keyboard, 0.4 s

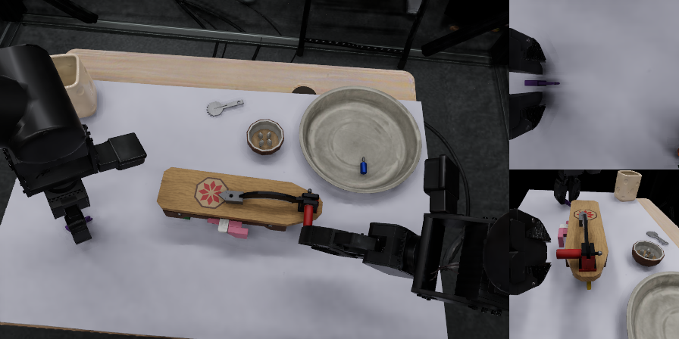R 88 622 162, -69 66 30, 67 74 -8, 0. L -324 717 215, -22 97 -13, 50 0 -87, 24. Camera 759, 0 91 41, 100 0 0

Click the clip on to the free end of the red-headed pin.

L> a1 f5 x1
